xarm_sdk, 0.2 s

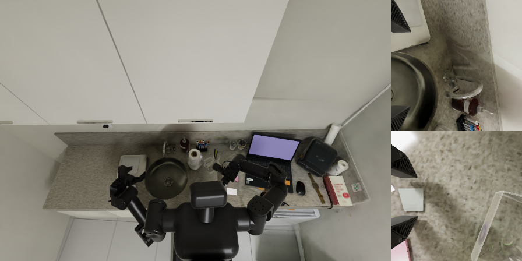R 318 -181 19, 0 1 -100, 78 -63 -1, 58. L 366 437 216, 74 -32 -59, -37 -93 5, 103. Camera -112 36 1460, 54 0 -84, -1 -100 -1
right.set_servo_cartesian([317.7, -181.0, 19.5, -179.6, -0.6, 51.2])
right.set_gripper_position(483)
left.set_servo_cartesian([366.0, 437.4, 216.2, 175.4, -53.8, -17.9])
left.set_gripper_position(850)

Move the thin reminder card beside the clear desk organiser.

right.set_servo_cartesian([315.9, -187.2, 43.8, -180.0, -0.8, 53.5])
right.set_gripper_position(492)
